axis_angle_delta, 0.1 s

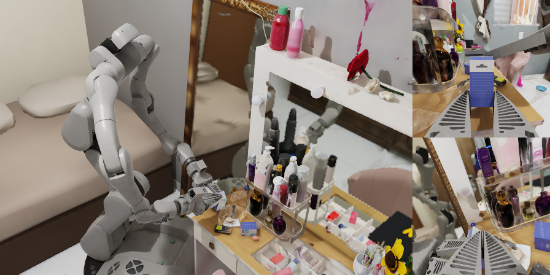R 453 -51 235, 51 81 -30, 76 -59 -29, 2. L 429 -8 160, 76 -59 -29, -62 -79 0, 51. Camera 904 -1463 1579, -28 78 -56, 94 34 0

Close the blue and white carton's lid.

right position: -0.7 0.4 0.0; rotation: -0.10 0.05 0.99 0.2; gripper: 0.2
left rotation: -0.97 0.19 -0.17 0.1; gripper: 4.9
